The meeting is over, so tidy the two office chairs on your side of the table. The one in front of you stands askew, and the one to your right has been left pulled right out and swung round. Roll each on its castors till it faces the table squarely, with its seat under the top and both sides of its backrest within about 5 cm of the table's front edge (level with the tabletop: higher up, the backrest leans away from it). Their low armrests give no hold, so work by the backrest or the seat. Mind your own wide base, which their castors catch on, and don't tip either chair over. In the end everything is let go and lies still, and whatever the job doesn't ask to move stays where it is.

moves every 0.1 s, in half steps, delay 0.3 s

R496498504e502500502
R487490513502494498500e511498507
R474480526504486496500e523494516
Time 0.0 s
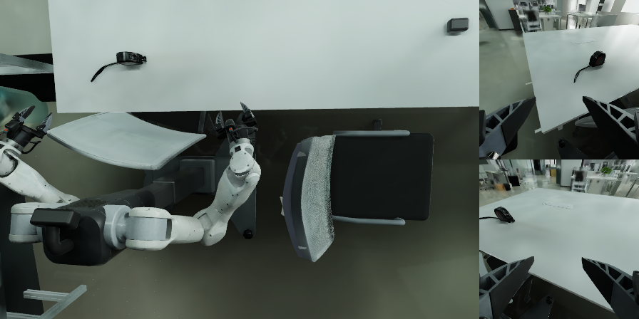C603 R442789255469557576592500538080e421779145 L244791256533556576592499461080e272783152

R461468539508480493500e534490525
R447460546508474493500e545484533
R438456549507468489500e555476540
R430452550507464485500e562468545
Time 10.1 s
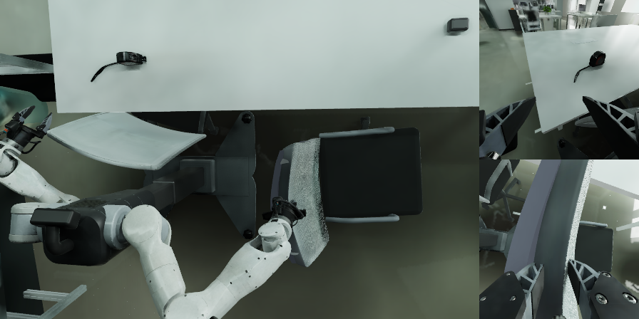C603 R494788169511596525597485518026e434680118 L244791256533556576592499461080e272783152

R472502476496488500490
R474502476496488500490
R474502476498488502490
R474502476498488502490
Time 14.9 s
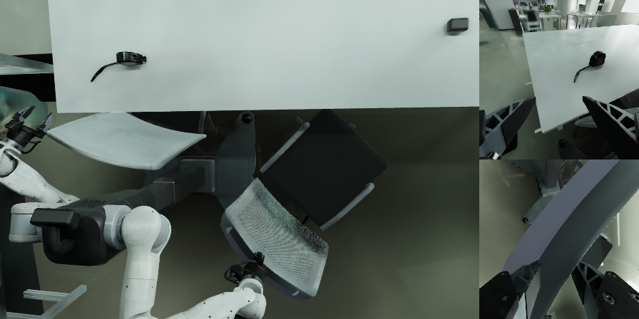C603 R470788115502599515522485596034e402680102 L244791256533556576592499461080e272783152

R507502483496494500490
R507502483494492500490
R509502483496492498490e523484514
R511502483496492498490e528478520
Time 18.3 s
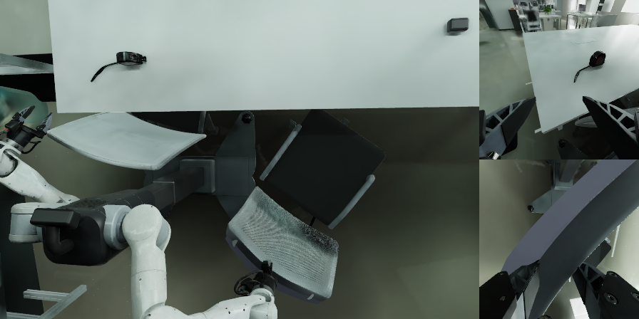C603 R480789108504599515499486599036e419673113 L244791256533556576592499461080e272783152

R528502522500490496490
R528502524502488496490
R530502526502488496490
R530502526502488496490e523504512
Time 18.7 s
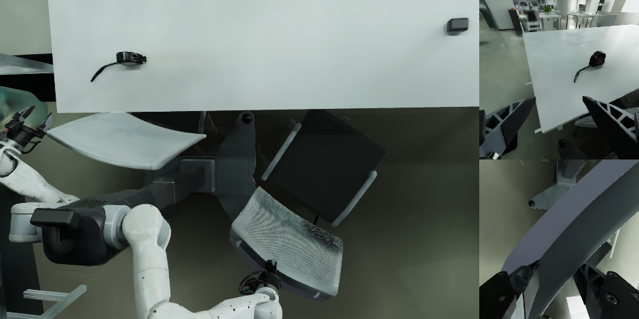C603 R484788109506599514494486599036e422673115 L244791256533556576592499461080e272783152

R530502528502488496490e523504512
R517502519500492498490
R515502519500492500490
R518502523502492498490
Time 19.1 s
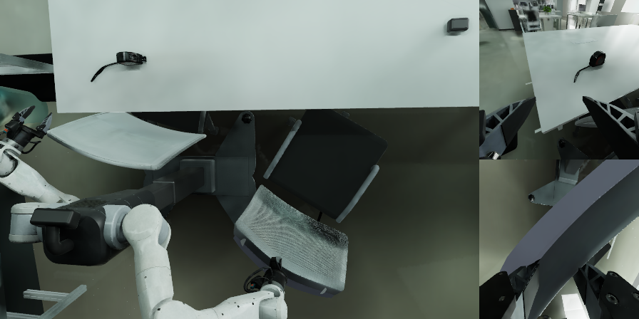C603 R490788113509599515488486598037e425673116 L244791256533556576592499461080e272783152

R522502526502490498490
R524502530502490498490
R527502534502490496490
R527502534502490496490
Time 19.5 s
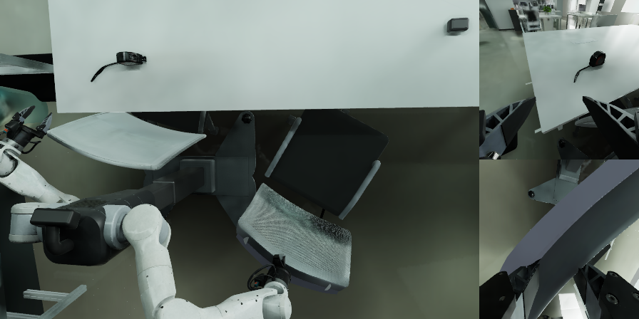C603 R493789115509598515484487598037e427674118 L244791256533556576592499461080e272783152

R525502532502490498490
R516502523502492498490
R514502525502492498490
R516502527502492498490
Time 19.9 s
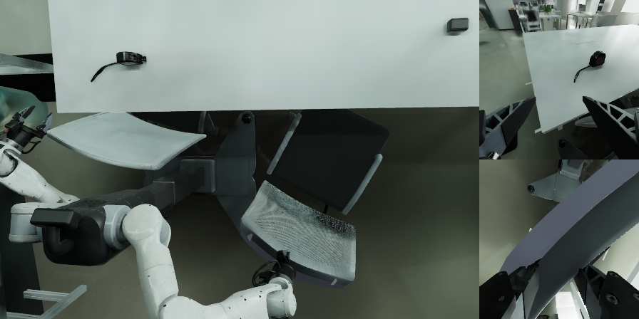C603 R498788120511598516479487597037e430675119 L244791256533556576592499461080e272783152

R519502533502490498490
R521502537502490498490
R521502539502490498490
R521502539502490498490
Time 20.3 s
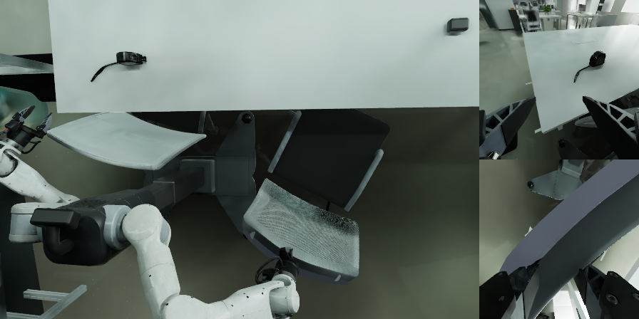C603 R500789123512598516476487596037e431676119 L244791256533556576592499461080e272783152

R519502537502490498490
R512502525502492500490
R512502525502494500490
R514502527502494500490
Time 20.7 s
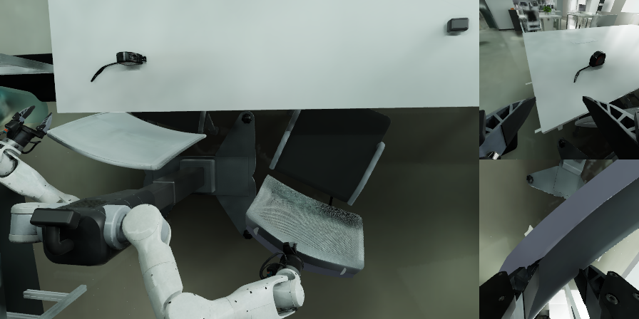C603 R504788128513598517471487595037e433676120 L244791256533556576592499461080e272783152

R517502533502492498490
R517502537502490498490
R517502541502490498490
R515502539502492498490
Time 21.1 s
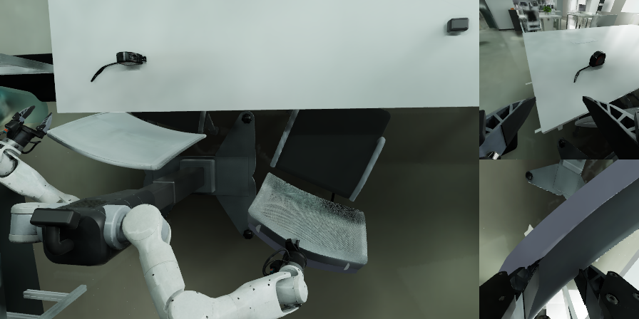C603 R506789131513597518469487594037e435677121 L244791256533556576592499461080e272783152

R513502535502492500490
R510502525502494500490
R510500523502494500490
R508500523
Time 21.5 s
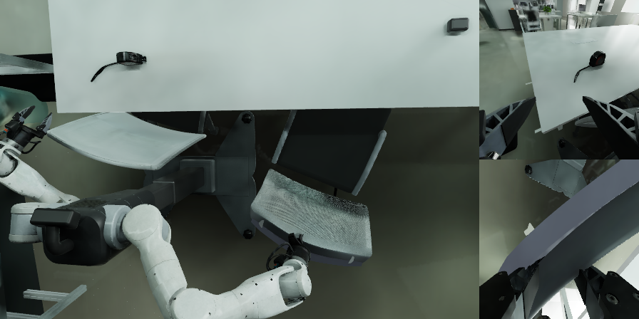C603 R510789137514597519465487593037e437678123 L244791256533556576592499461080e272783152

R508502525500494500490
R510500525502494498490
R508500525502494500490
R508500521e511500513
